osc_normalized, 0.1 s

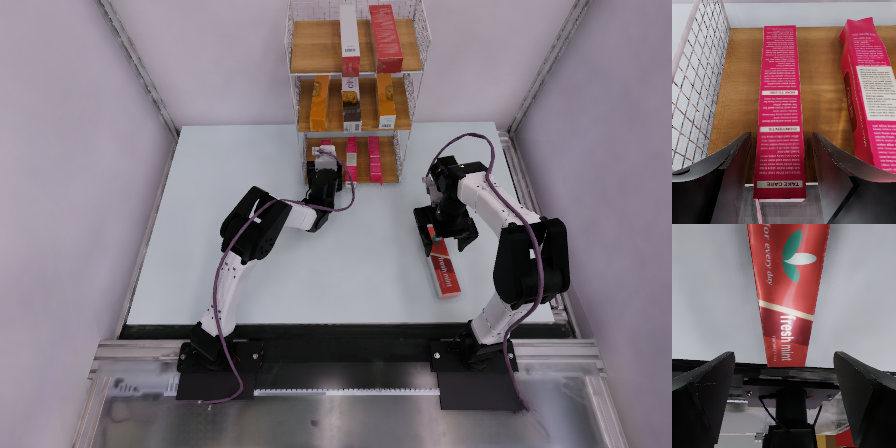R 254 -254 92, -2 -1 -100, 15 -99 0, 83. L 547 55 40, 98 0 -21, 0 -100 0, 51. Camera -173 9 947, 50 1 -86, 0 -100 -2

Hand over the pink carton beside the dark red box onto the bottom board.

[0.000, 0.000, 0.000, 0.000, 0.000, 0.000, -0.90, 0.001, 0.003, -0.002, 0.000, 0.000, 0.000, -0.16]
